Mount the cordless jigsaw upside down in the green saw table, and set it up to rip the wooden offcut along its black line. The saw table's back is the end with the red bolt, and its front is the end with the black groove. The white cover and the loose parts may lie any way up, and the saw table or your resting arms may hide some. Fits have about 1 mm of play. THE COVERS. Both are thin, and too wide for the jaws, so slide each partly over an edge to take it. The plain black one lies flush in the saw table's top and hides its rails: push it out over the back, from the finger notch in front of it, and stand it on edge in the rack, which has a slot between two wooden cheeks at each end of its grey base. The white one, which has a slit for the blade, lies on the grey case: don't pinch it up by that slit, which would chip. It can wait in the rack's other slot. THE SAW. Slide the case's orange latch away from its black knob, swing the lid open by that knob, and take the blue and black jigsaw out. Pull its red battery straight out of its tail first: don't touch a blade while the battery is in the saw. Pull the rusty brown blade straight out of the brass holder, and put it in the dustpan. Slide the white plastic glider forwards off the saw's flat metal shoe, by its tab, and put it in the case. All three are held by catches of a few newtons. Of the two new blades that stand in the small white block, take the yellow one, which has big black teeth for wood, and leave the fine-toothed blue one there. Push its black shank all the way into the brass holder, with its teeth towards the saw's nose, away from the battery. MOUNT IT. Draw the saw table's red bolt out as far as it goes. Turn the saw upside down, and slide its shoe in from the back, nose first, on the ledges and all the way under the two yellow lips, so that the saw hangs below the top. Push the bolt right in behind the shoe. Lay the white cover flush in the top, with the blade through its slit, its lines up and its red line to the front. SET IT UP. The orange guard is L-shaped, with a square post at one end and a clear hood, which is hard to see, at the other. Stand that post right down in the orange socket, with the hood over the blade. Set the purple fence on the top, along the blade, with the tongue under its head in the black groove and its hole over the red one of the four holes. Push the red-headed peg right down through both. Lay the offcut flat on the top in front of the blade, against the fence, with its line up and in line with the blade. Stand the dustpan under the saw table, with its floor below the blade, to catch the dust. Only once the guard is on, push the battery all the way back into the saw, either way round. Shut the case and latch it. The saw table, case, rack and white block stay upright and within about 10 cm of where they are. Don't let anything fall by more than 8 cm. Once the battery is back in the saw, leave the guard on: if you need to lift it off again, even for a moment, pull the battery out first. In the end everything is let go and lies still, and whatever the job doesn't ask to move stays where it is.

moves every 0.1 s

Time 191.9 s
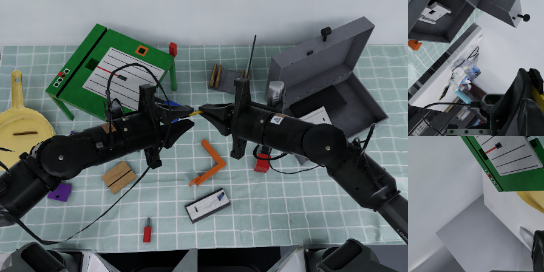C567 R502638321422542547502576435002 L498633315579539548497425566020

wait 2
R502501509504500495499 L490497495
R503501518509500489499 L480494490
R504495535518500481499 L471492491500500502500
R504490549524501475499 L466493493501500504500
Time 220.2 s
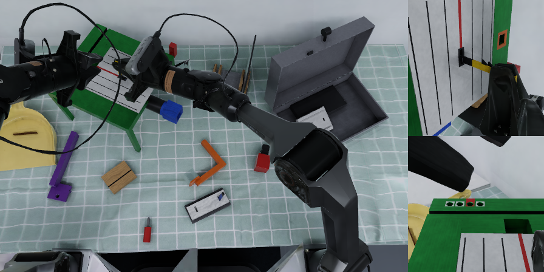C567 R452659358410523537539502592002 L449645350542564565528423557020

R496499495
R498500498
R500500501
R500501502
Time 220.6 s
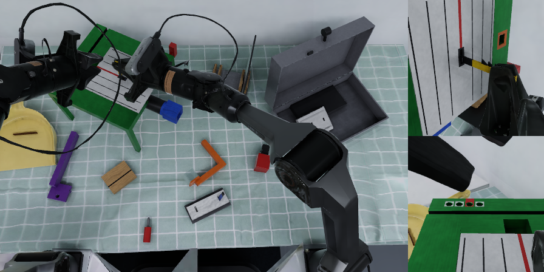C567 R452659358410523538539502592002 L449645350542564565528423557020

R500501502
R499503501
R499505501
R499505500
R499505500
R499505501
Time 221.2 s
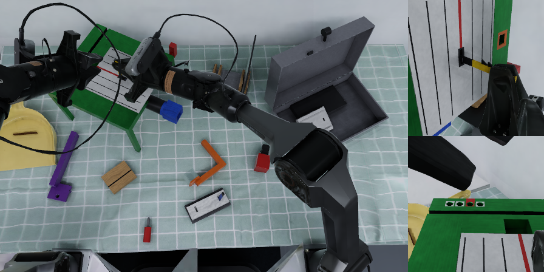C567 R452659358410523537539501592002 L449645350542564565528423557020

R499505501
R499505501
R499505501
R499505501
R499505501
R499505501
R499505501
R499505501
R499505501
R499505501
R499505501
R499505501
R498500499
R497495498
R496492498499500499499
R496488498
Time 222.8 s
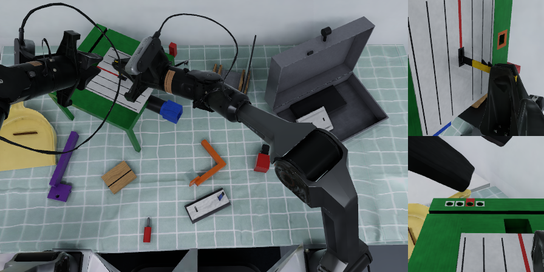C567 R452659358410524537539502592002 L449645350542564565528423557020

R496489496
R496489495
R498490498
R500491501
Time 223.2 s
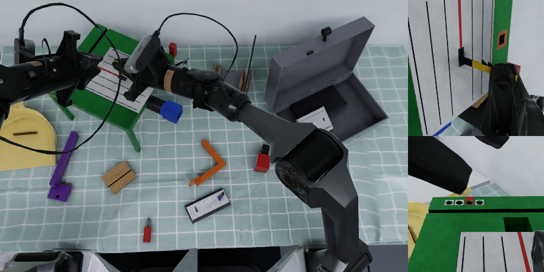C567 R452659358411525537539503592002 L449645350542564565528423557020

R499491501
R498491499
R498491499
R498491499
R498491499
R498491499
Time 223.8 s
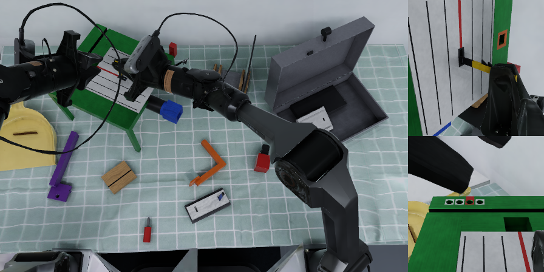C567 R452659358411525537539502592002 L449645350542564565528423557020

R498491499
R498492499
R498492500
R498492500
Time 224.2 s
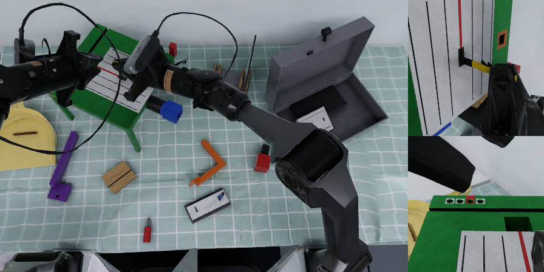C567 R452659358411526537539502592002 L449645350542564565528423557020

R498493500
R498493499
R499493499
R499494500
R499494500
R499494500
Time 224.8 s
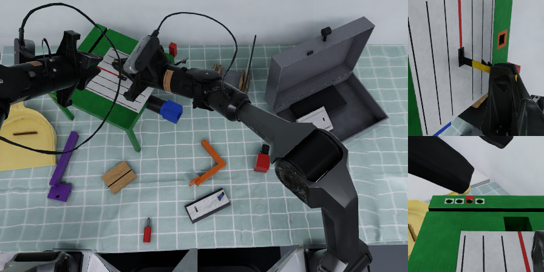C567 R452659358411526537539502592002 L449645350542564565528423557020

R499495500
R499495499
R499495499
R499492498
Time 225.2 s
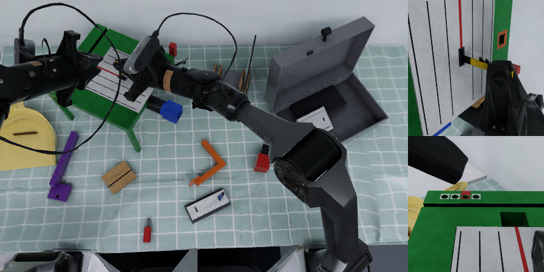C567 R452660359412527538540501592002 L449645350542564565528423557020

R499491498
R499492498
R500495498
R500498499500499502499
R501501499499498503499
R502505500499498503499
R502507501499499502499
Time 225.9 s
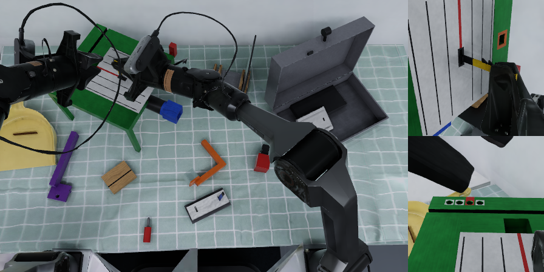C567 R452659358410525537538501592002 L449645350542564565528423557020

R502510501
R503512501
R503512501
R503512501
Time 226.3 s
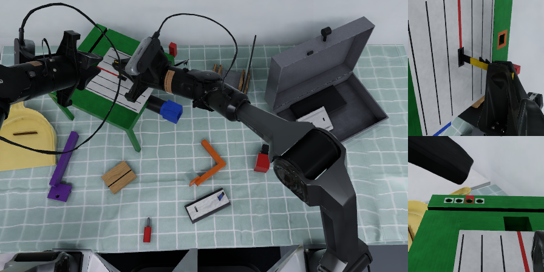C567 R452660358410524537538501593002 L449645350542564565528423557020

R503512501
R503512501
R504511500
R503514500
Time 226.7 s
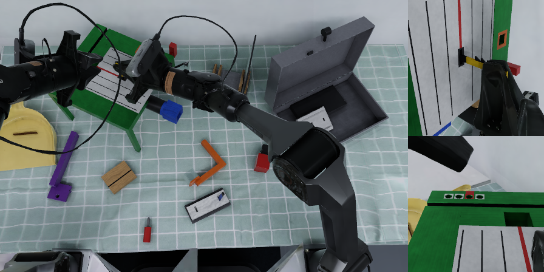C567 R452662358410524537538501593002 L449645350542564565528423557020

R503517501497500499499
R503520501497500499499
R503522501496501498499
R502522500496501498499
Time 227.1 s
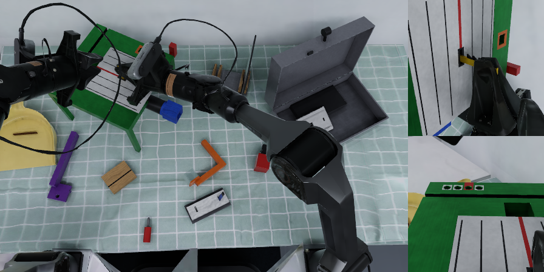C567 R453665359410525536538502593002 L449645350542564565528423557020

R502523500496501498499
R502523499497500497499
R502525499497500497499
R502522499497500497499
